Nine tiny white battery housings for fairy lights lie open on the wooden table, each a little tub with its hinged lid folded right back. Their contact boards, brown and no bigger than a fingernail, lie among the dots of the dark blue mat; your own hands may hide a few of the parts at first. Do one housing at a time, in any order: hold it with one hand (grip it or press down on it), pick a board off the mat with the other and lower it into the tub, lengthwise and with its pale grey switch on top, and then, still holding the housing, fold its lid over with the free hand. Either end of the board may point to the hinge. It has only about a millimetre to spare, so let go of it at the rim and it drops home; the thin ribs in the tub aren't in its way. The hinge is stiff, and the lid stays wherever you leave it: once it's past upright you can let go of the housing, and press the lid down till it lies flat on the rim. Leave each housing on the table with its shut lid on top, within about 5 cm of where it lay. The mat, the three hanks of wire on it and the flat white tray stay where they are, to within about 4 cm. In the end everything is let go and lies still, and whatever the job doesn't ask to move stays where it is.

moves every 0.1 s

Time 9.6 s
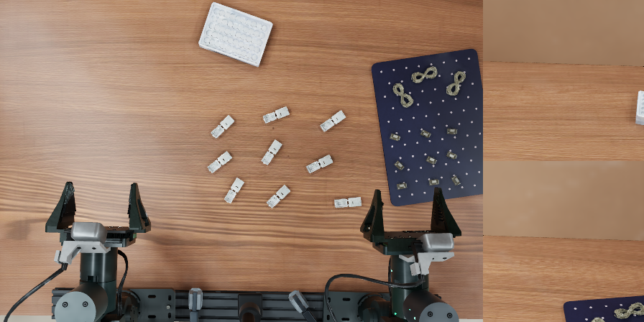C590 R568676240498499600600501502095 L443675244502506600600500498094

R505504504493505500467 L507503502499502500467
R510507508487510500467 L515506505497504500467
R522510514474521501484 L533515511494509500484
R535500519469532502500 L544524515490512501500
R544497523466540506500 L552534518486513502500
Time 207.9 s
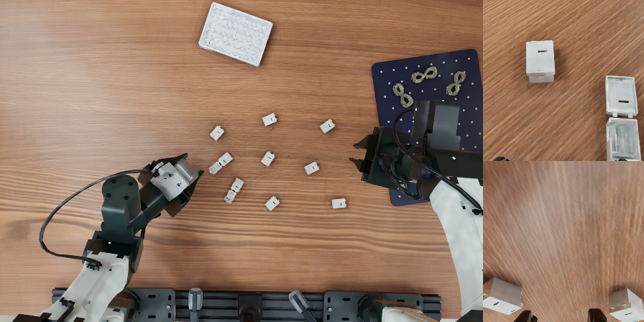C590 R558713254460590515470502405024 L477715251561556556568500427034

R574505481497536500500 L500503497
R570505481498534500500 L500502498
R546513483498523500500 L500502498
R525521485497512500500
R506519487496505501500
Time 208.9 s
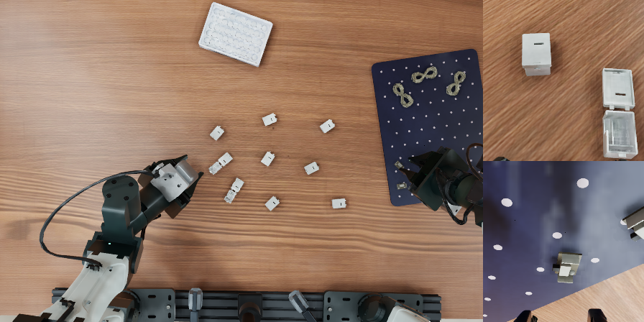C590 R581716248467590527439501421024 L477716251560557556568499427034

R498509492497501500500
R499505495
R500502498
hold
hold
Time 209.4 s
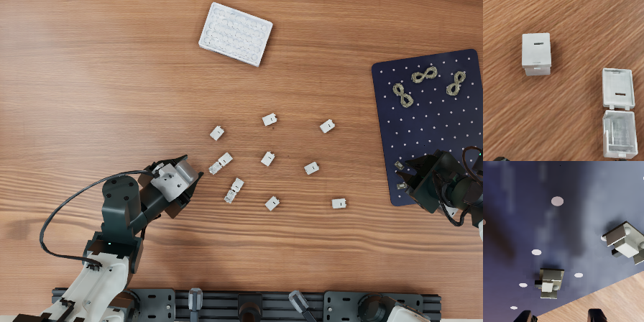C590 R580717247466591526438499421024 L477716251560557556568499427034

R499499500500490500500
R497497501500480501500
R497496505502461500500
R501492513506447498500
R502493515510438499500
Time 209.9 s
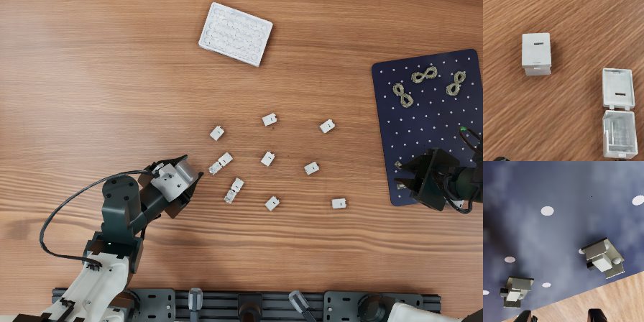C590 R579718244457590505468490406024 L477716251560557556568499427034

R501494514511433499500
R501495513512431500500
R502496513511430500500
R504497512510430501500
R504498511509430501500
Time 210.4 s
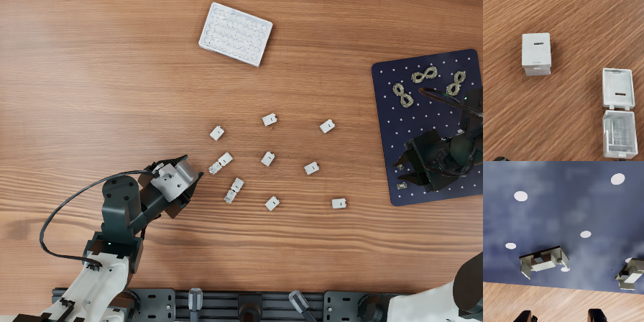C590 R578718246462589474548495412024 L477716251560557556568499427034

R505499510508430502500
R505498509507430502500
R506498509506430502500
R506497509504431502500
R507495511504431501500
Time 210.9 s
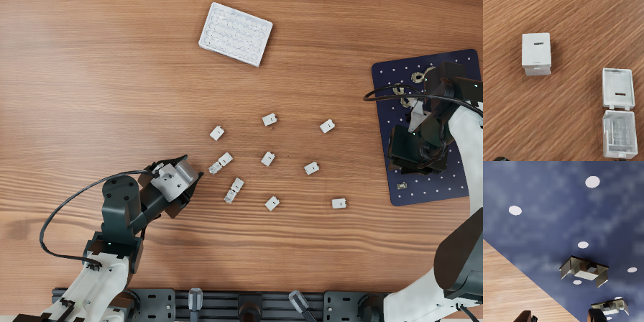C590 R579718247490590457597500477024 L477716251560557556568499427034

R507492512505431500500
R506492512504431500500
R505491508502431500500
R507492503499441500500
R509494502497450500500
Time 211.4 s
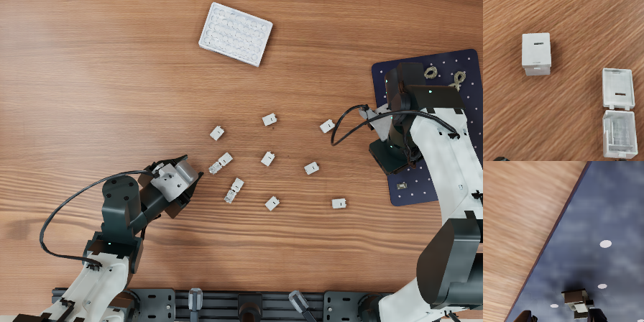C590 R579720250521591465585500553024 L477716251560557556568499427034

R508494502497467500500
R504492502498480500500
R501490504501488500500
R499491504502492500500
R498491503502494500500
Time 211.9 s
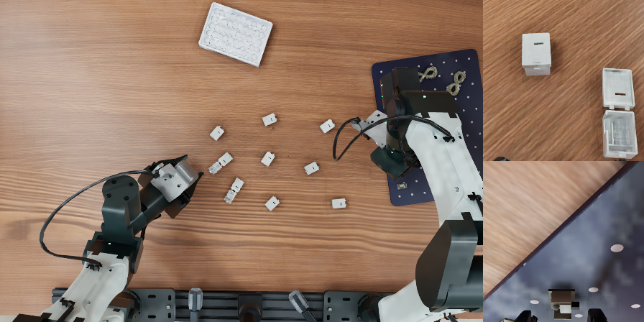C590 R581720250528590467573503568024 L477716251560557556568499427034

R498491503502496500500
R498492503502497500500
R499495502
R499498501
hold
